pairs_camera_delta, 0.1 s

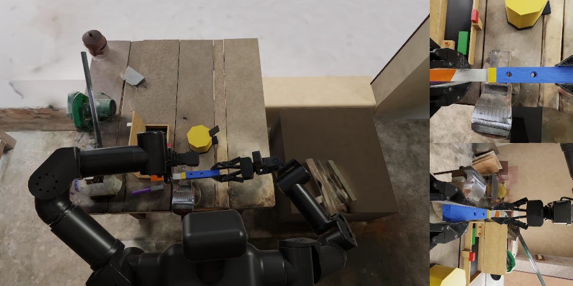R -3 124 1121, -98 15 15, -8 -91 40, 28. L -183 135 1111, -2 39 92, 8 92 -39, 23. Camera 1265, 0 -41 -91

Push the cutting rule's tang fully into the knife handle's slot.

R: position x=+0 y=+0 z=+0 grip=-28 | L: position x=+3 y=+1 z=+0 rotation rx=-0.4 ry=+0.7 rz=-0.2 grip=+13
